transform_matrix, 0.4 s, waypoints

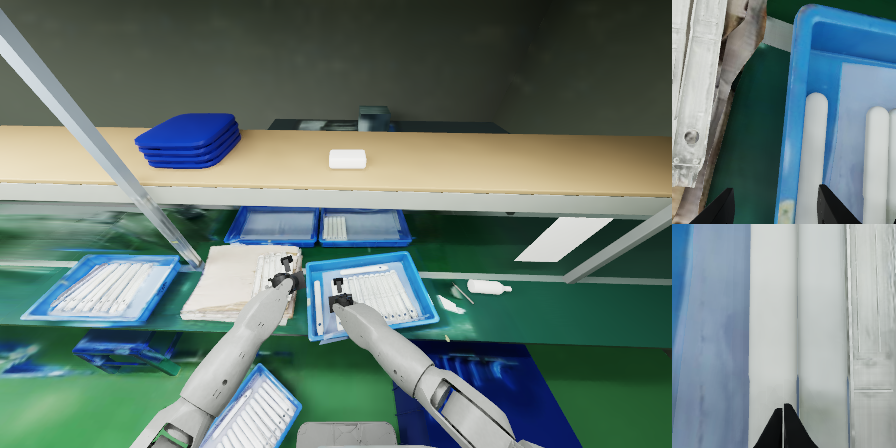R 575 41 65, 48 8 -87, 15 -99 -1, 1. L 600 220 203, 55 -7 -83, 20 -96 21, 39. Base. Camera 156 61 981, 71 -1 -70, 0 -100 0
right matrix: 0.862 0.147 0.484 0.575 0.124 -0.989 0.081 0.041 0.491 -0.010 -0.871 0.065; gripper: 0.001
left matrix: 0.813 0.198 0.547 0.600 0.278 -0.958 -0.066 0.220 0.511 0.205 -0.835 0.203; gripper: 0.039
base: 0.000 0.000 0.000

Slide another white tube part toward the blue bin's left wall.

right matrix: 0.858 0.156 0.490 0.575 0.131 -0.988 0.085 0.045 0.497 -0.009 -0.868 0.064; gripper: 0.002
left matrix: 0.811 0.200 0.550 0.601 0.280 -0.958 -0.064 0.223 0.514 0.206 -0.832 0.205; gripper: 0.040
base: 0.000 0.000 -0.001
